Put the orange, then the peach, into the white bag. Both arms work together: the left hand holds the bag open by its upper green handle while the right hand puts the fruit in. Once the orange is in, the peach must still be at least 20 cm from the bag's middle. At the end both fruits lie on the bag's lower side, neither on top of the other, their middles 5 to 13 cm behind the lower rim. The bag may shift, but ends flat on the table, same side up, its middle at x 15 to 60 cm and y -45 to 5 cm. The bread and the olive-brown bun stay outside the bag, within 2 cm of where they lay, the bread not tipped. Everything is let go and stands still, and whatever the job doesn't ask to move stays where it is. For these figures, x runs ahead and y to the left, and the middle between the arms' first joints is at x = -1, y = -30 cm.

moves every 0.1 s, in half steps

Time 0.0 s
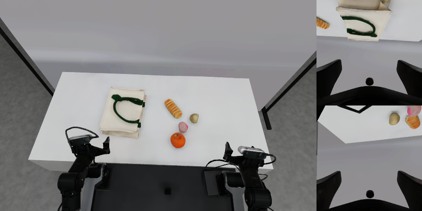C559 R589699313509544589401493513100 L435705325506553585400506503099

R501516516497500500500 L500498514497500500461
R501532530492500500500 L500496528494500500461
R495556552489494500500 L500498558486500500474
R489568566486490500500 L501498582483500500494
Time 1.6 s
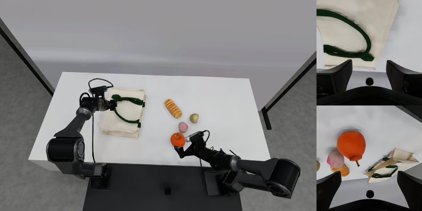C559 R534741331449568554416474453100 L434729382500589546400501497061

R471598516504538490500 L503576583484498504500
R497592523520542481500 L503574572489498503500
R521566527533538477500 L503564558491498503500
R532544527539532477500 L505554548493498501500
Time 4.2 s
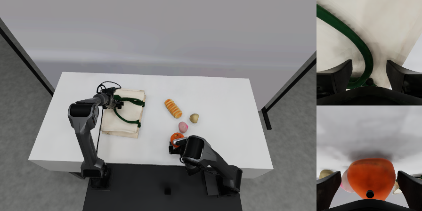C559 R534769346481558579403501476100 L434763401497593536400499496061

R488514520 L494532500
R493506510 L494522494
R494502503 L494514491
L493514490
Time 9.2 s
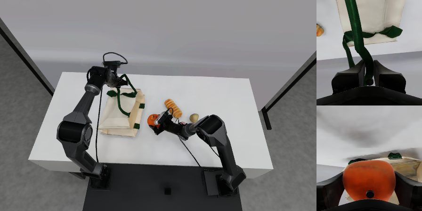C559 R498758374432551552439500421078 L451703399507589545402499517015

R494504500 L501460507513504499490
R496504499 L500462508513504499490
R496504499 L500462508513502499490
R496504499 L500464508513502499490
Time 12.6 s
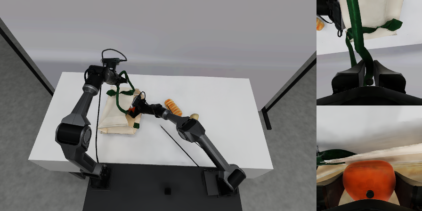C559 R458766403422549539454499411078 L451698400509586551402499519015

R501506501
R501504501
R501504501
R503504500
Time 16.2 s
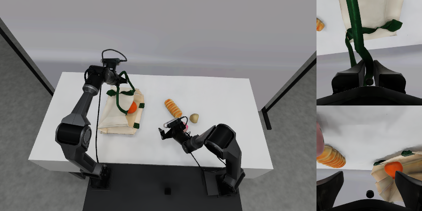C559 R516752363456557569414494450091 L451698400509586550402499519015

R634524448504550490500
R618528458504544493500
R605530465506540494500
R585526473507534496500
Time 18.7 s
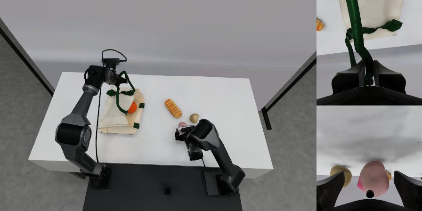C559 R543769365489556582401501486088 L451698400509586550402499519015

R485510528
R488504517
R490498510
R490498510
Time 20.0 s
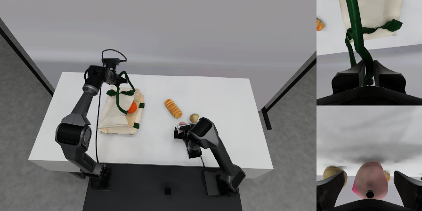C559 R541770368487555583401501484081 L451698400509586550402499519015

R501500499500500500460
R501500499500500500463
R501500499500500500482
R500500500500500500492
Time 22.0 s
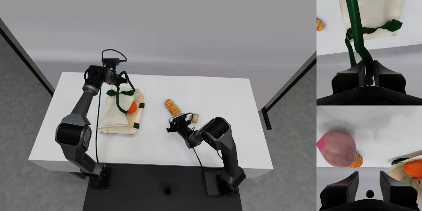C559 R524757375462552576409495458037 L451698400509586550402499519015

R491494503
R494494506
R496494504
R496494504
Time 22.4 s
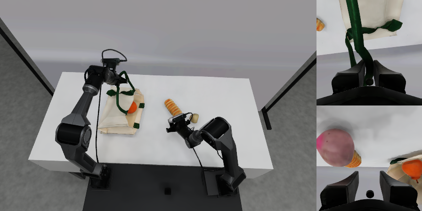C559 R524756375461552576410495457037 L451698400509586550402499519015

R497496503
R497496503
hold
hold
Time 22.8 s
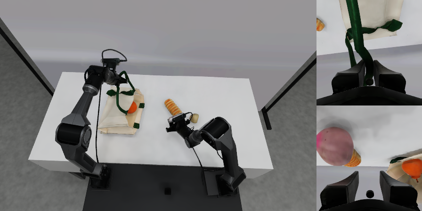C559 R523756375461552576410495457037 L451698400509586550402499519015

hold
hold
R512498489500506497540
R523496478499510496540
R545496460499518490530
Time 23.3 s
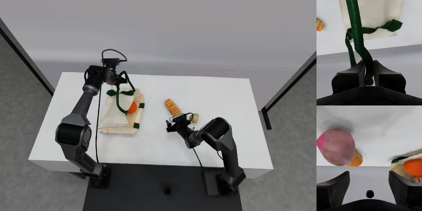C559 R525756374463552577408495460073 L451698400509586550402499519015

R560496444499524487511
R569504447497528489500
R570508457497532491500
R560512470497528494500
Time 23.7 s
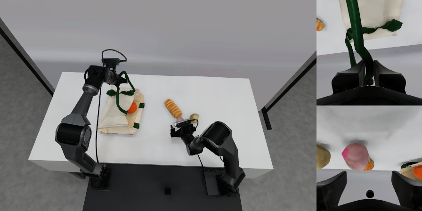C559 R534757366477556580404499473079 L451698400509586550402499519015

R553514480499526496500
R534508486500516497500
R521504490500508497500
R516504493
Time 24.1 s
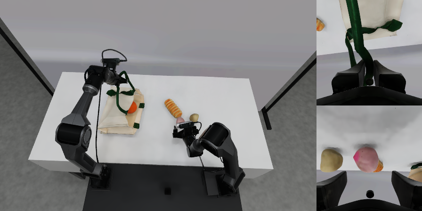C559 R538758364484557581402499481079 L451698400509586550402499519015

R513504493
R510504493
R510504493
R510504496
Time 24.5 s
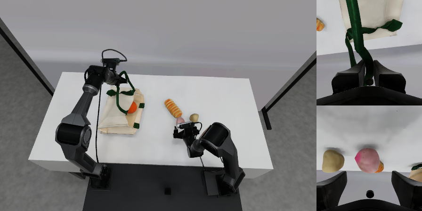C559 R539758364485557581402500481079 L451698400509586550402499519015

R506502497
hold
hold
hold
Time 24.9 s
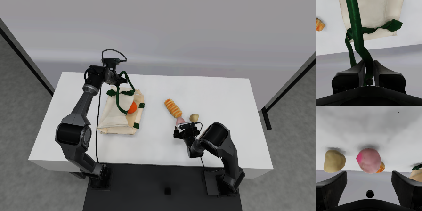C559 R539758363485557581402500482079 L451698400509586550402499519015

hold
R501516510500504500500
R502532520499508499500
R501544535500510500500
R495546549500512503500
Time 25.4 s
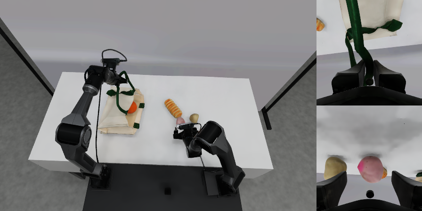C559 R540764365489558580401502485079 L451698400509586550402499519015

R493542556501510504500
R491536559503504503500
R492528552
R489520546
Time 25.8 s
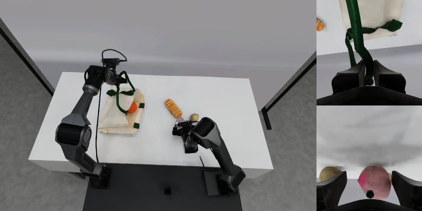C559 R541771373493559581401502490079 L451698400509586550402499519015

R488508531
R488500520
R490496513
R490496510
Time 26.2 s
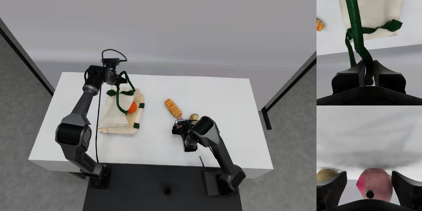C559 R540772375492558581401502489079 L451698400509586550402499519015

R491496511
R493496507
R496498504
hold
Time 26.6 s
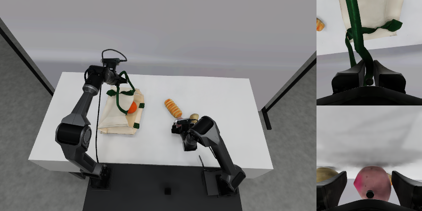C559 R539772376491557581401501489079 L451698400509586550402499519015

hold
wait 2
R501502499497500500495
R501502499497500500495
R500500500500500500494
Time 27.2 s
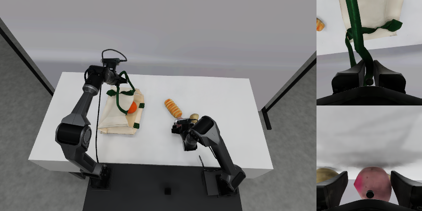C559 R539772376491558581401501489076 L451698400509586550402499519015

R500498500500500500494
R497498500500500500494
R497498500500500500494
R497498500500500500494
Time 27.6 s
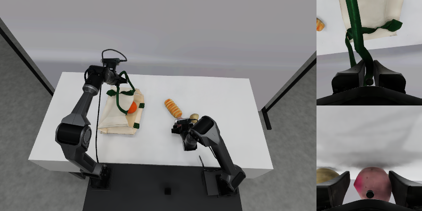C559 R539772376491558581401501488068 L451698400509586550402499519015

R500498500501500501494
R500498500501500501494
R500498500501502501494
R500498500501500501494
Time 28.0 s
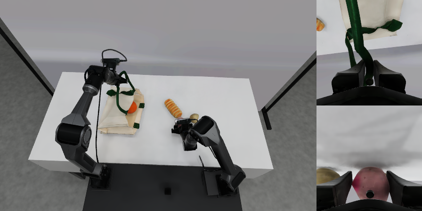C559 R539772376491558581401501488059 L451698400509586550402499519015

R500498500500500500494
R500498500500500500494
R500498500500500500494
R500498500500500500494
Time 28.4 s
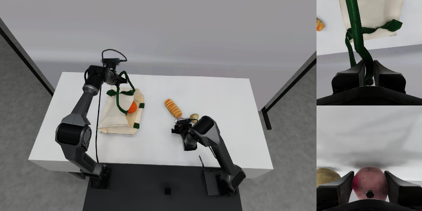C559 R539772376491558581401501488051 L451698400509586550402499519015

R500498500500500500494
R500500500500500500494
R500500500500500500494
R500500500500500500494
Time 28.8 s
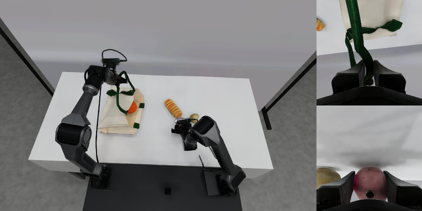C559 R539772376491558581401501488048 L451698400509586550402499519015

R500500500500500500495
R500500500500500500507
hold
hold
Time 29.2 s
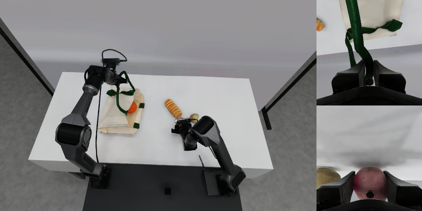C559 R539772376491558581401501488048 L451698400509586550402499519015

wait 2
R494480497500498500500
R490460496500494500500
R483440491500488500500
R479434484499484499500
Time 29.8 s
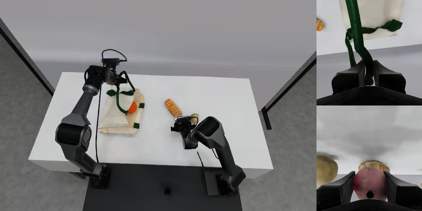C559 R537766377488556582401499486048 L451698400509586550402499519014

R455438491500474503500
R431448497503464506500
R401462507506452509500
R380470514507444510500
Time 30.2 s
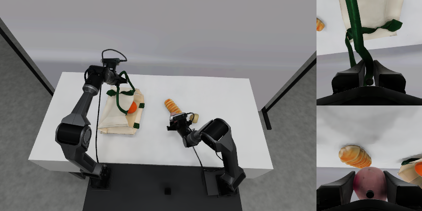C559 R525756377469554579406496466048 L451698400509586550402499519014

R368476516507440513500
R365484510508436511500
R370500498507430507500
R373508487506426503500
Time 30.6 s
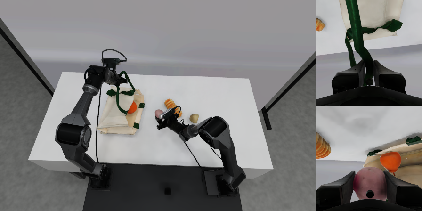C559 R503752379439546564425493434048 L451698400509586550402499519014

R386518477503422497500
R394526471503422492500
R404542476503428486500
R408554483505434482500
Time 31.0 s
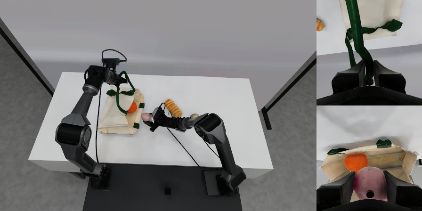C559 R484754376418546534460497409048 L451698400509586550402499519014

R407554501502454484500
R404550515500470489500
R408544520499486493500
R413540517499492496500
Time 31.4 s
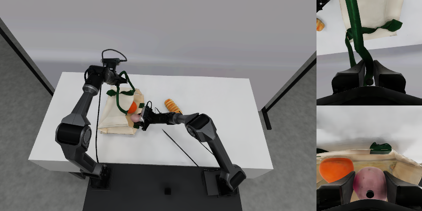C559 R468761378415549520476499403048 L451698400509586550402499519014

R425540517
R429540519
R443534519
R456530518
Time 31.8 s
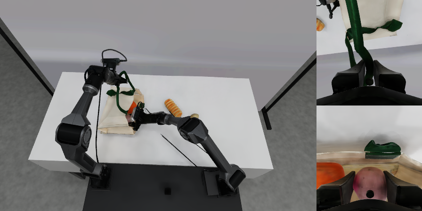C559 R456765380415549518479499402048 L451698400509586550402499519014

R476522512
R490516510
R500512508
R501510507
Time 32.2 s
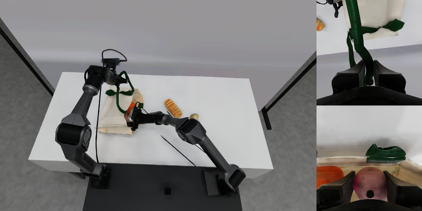C559 R454767380415550518478499402048 L451698400509586550402499519014

R503510506
R503508506
R503508506
R501504504
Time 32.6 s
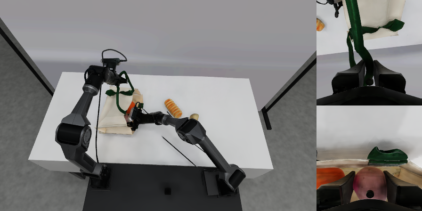C559 R454768381416551519478499403048 L451698400509586550402499519014

hold
hold
hold
hold
R500502500500502500524
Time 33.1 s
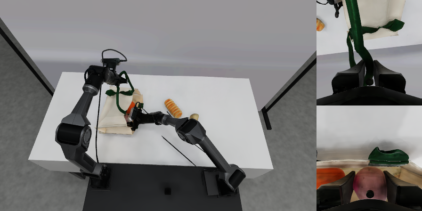C559 R454768381416551519477499403052 L451698400509586550402499519014

R500502500500502500524
R500500500500500500515
hold
hold
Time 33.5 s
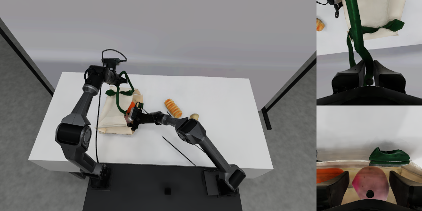C559 R454768381416551520477499403071 L451698400509586550402499519014

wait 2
R517494495
R536488491
R561476485
R575460489
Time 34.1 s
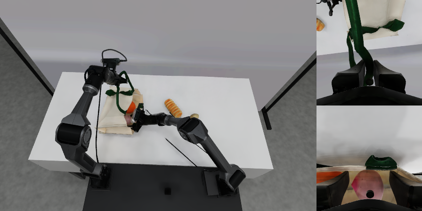C559 R461768379417553518477498403071 L451698400509586550402499519014

R591452487501504504500
R598452483501506504500
R609452478503510506500
R618452475504512504500
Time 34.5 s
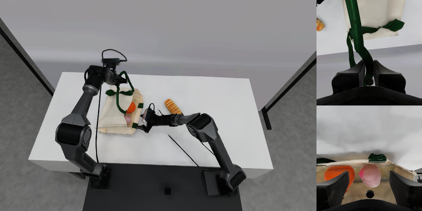C559 R475763376418553521474498403071 L451698400509586550402499519014

R606450478504514504500
R596450482504516504500
R572454486504514504500
R558458488504512504500
